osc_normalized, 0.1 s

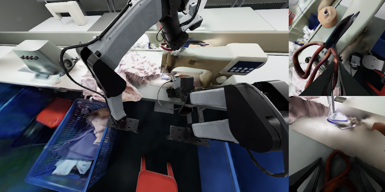R 307 -104 15, 62 31 -72, 45 -89 0, 78. L 367 -66 309, 47 -38 -80, -78 -60 -18, 13. Camera -58 2 558, 45 15 -88, 18 -98 -8

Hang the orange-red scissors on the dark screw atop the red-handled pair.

[0.000, 0.000, 0.000, 0.000, 0.000, 0.000, -0.38, 0.001, 0.000, -0.007, 0.004, -0.001, -0.002, 1.00]
